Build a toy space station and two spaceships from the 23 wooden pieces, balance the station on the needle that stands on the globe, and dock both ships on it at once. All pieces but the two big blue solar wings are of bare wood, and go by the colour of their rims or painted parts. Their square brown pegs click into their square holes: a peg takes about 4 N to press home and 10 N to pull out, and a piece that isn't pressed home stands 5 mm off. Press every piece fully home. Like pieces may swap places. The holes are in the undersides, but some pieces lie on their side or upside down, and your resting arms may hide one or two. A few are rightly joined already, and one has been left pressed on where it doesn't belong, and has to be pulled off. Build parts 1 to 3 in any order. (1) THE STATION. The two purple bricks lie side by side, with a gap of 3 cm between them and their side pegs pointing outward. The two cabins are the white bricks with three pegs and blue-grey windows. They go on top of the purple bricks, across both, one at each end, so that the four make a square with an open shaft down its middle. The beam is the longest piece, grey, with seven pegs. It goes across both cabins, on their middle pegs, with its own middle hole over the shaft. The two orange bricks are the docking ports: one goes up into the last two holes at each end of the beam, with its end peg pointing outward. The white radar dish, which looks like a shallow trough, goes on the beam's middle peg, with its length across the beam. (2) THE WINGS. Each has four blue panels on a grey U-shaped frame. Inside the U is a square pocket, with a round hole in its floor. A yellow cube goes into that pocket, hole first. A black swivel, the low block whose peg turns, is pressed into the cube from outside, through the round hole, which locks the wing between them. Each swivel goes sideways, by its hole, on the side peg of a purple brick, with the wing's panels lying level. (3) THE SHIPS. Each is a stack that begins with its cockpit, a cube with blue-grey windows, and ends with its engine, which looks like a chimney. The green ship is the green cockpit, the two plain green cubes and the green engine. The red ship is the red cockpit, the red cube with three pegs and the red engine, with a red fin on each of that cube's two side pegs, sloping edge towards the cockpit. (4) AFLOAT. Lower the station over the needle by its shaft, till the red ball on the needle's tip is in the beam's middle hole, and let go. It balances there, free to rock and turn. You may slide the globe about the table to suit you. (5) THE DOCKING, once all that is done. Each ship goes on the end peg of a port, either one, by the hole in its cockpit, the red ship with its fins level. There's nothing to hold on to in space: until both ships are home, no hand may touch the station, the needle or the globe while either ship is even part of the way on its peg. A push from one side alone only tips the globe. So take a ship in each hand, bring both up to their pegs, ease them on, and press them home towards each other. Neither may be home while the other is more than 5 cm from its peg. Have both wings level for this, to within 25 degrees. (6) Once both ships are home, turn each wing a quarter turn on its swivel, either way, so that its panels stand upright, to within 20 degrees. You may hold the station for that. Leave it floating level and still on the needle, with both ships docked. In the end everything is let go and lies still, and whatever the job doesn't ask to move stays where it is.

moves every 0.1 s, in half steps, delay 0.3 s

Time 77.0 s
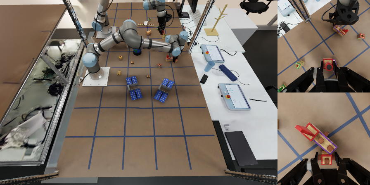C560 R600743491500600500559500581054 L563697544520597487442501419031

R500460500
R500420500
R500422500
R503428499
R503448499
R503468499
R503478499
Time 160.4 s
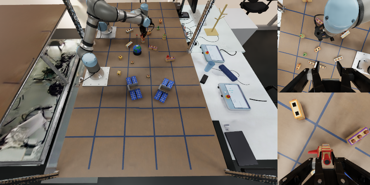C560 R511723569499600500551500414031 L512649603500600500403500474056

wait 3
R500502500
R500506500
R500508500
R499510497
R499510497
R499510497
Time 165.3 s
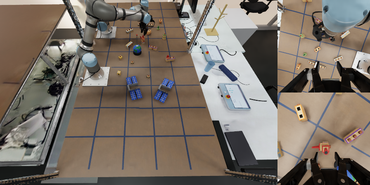C560 R511713569499600499551500414055 L512649603500600500403500474056

hold
hold
R500508500
R500510500
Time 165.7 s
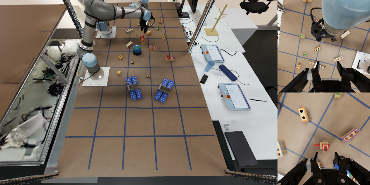C560 R511708569499600499551500414055 L512649603500600500403500474056

R500510500
R500508500
R500506500
R500504500
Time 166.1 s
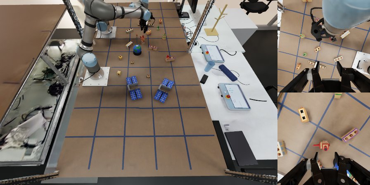C560 R511708569500600500551500414055 L512649603500600500403500474056

hold
hold
hold
hold
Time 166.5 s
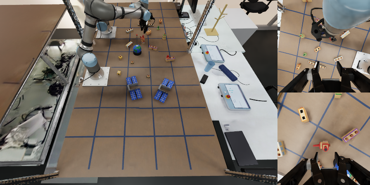C560 R511708569500600500551500414055 L512649603500600500403500474056

R503498499
R505498498500506500500
R509500495500510500500
R515500491500518500500
R522502485498526499500
R530504482498534499500
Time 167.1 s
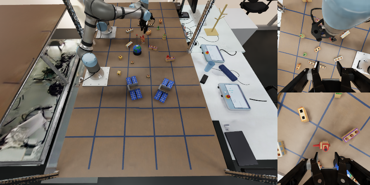C560 R511709569499600499550500414055 L512649603500600500403500474056

R536506478498540499500
R542506473499548497500
R547506468501554498500
R553508464501562498500
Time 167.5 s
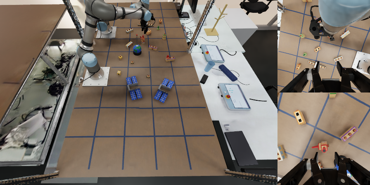C560 R513709568499600499542500409055 L512649603500600500403500474056

R559508460501568498500
R562508457501574498500
R566510453501580498500
R570510450500584500500
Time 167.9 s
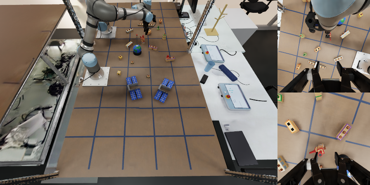C560 R519710564500600499521499402055 L512649603500600500403500474056

R571510446498588499500
R574512441498592499500
R575512437498596499500
R577514433499600497500
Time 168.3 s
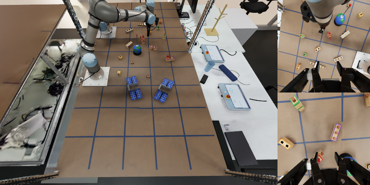C560 R526711559500600499488499401055 L512649603500600500403500474056

R579514430501602498500
R579514428501604498500
R581514424501606498500
R579514423501608498500
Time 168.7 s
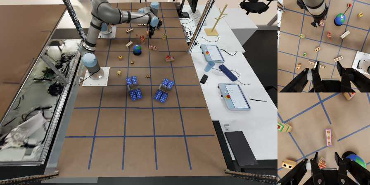C560 R535712552499600498451498413055 L512649603500600500403500474056

R578514421501608498500
R577514418500608500500
R576514415500608500500
R574514415500608500500
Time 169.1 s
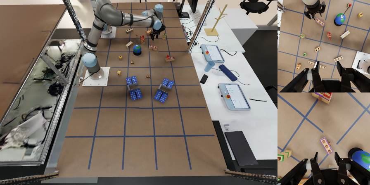C560 R545714543500600499418499442055 L512649603500600500403500474056

R572516414500608500500
R571516413500608500500
R569516412501606498500
R564516412501604498500
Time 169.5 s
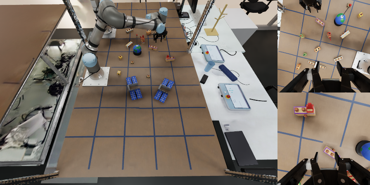C560 R554716533499600499401499484055 L512649603500600500403500474056

R562514413501602498500
R561514415501598498500
R558514416500594500500
R555512419500590500500
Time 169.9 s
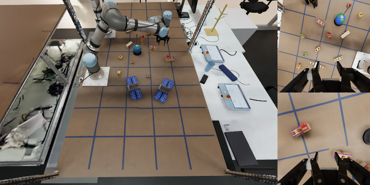C560 R562718523499600499404499528055 L512649603500600500403500474056

R550512421500586500500
R546512424500582500500
R542512429500578500500
R538512432500572500500
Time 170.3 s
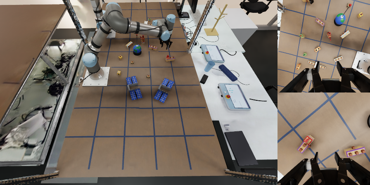C560 R569719513499600500423500564055 L512649603500600500403500474056

R533510438500566500500
R531510444500560500500
R527508448500552500500
R524508456501546498500
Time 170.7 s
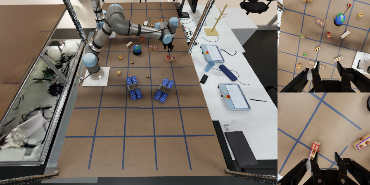C560 R574721504499600500448499585055 L512649603500600500403500474056

R519506462501538498500
R515504470501530498500
R511504479500522500500
R506504485500514500500
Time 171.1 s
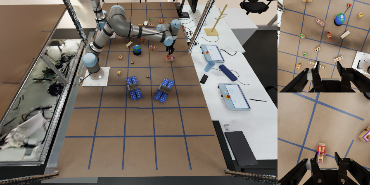C560 R578722498499600500468499595055 L512649603500600500403500474056

R504502491500508500500
R502500494
hold
hold
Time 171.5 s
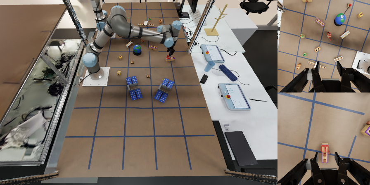C560 R579722495499600500478499598055 L512649603500600500403500474056

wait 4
R500510500
R500518500
R500528500500498500500
R500534500
R500536500
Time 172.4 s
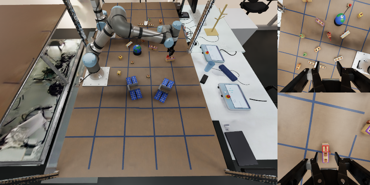C560 R580722495500600500480499598055 L512649603500600500403500474056

R500538500500496500500
R500540500
R498540499
R498540499
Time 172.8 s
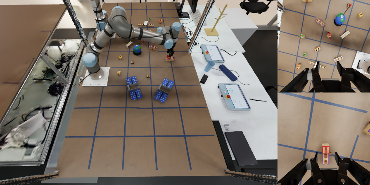C560 R580726495500600500479499598055 L512649603500600500403500474056

R498538499
R500534500
R500532500
R500526500
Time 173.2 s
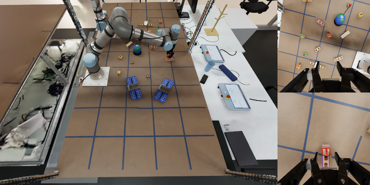C560 R580730495500600500478499598055 L512649603500600500403500474056

R499522502
R497516501
R497512501
R497508501500500500460
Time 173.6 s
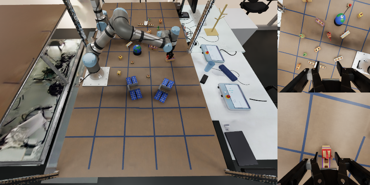C560 R580734495500600500478499597055 L512649603500600500403500474056

R499506502500500500460
R500504500500500500460
hold
R500502500500500500460
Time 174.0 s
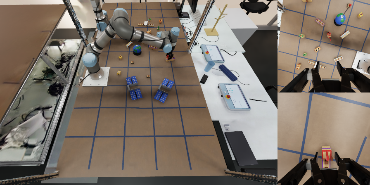C560 R580735495500600500478499597055 L512649603500600500403500474056

R500500500500500500468
R494494498500500500469
R494494499500500500469
R494494499500500500469
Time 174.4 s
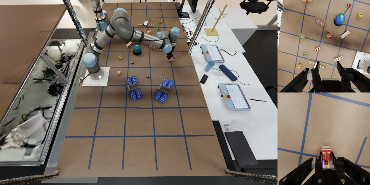C560 R580736495500600500478499597031 L512649603500600500403500474056

R494494498
R496494498
R498494499
R498494499
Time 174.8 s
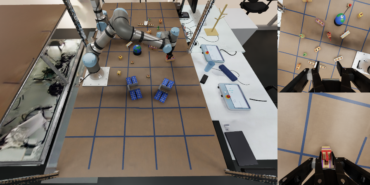C560 R579736495500600500478499597031 L512649603500600500403500474056

R500454500
R500414500
R500416500
R503428499
R503452499
R503470499
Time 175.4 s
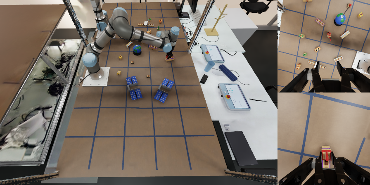C560 R579733495499600500478499597031 L512649603500600500403500474056

R502480501
R502486501
R502492501
R500498500
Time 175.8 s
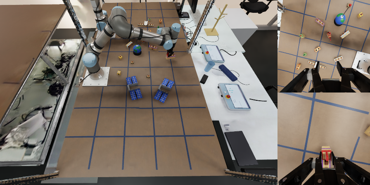C560 R579726494499600500478499597031 L512649603500600500403500474056

hold
R500504500
R500506500
R500506500
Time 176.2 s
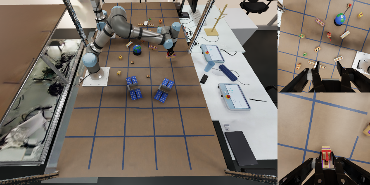C560 R579724494500600500478499597031 L512649603500600500403500474056

R500506500
R498506499
R498504499
R498504499
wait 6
R497496501502502501490
R488490503505510504490
R473478506511524509490
R454464510518540514490
R437444514524556519490
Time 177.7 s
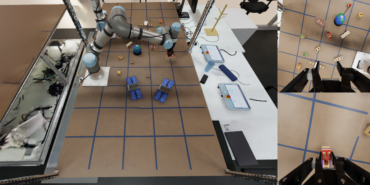C560 R579725494500600501478499598031 L512649603500600500403500474056

R420428519530570526490
R405412524536582533490
R393396530539594541490
R387382534540602548490
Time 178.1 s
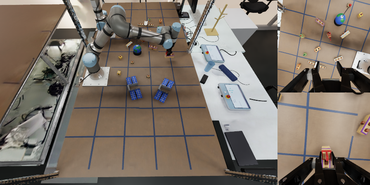C560 R574722495494600508493492599031 L512649603500600500403500474056

R384372537540606554490
R385364539537608560490
R389360539536606563490
R396360540535602565490
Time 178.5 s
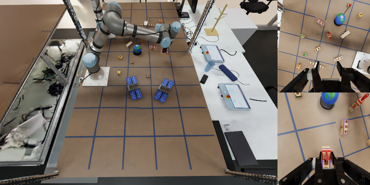C560 R562711499485595527532479592031 L512649603500600500403500474056

R405364537533596565490
R418374534530586561490
R433388530526574555490
R447406523521560546490
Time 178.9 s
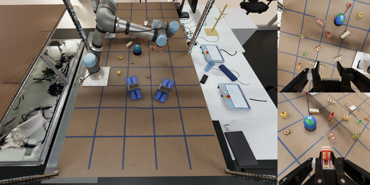C560 R548696503479584549573480565031 L512649603500600500403500474056

R462430516515544535490
R476452511509528524490
R486470507505516513490
R492482503502508505490
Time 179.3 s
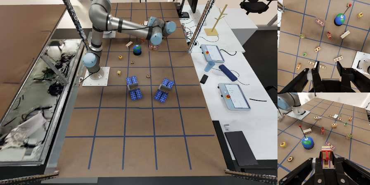C560 R539682507479573565593495536031 L512649603500600500403500474056

R497490503
R497492501
R500494500
R500496500
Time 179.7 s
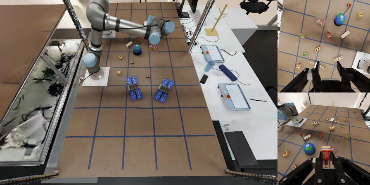C560 R537678508479569569596501528031 L512649603500600500403500474056

hold
hold
hold
hold
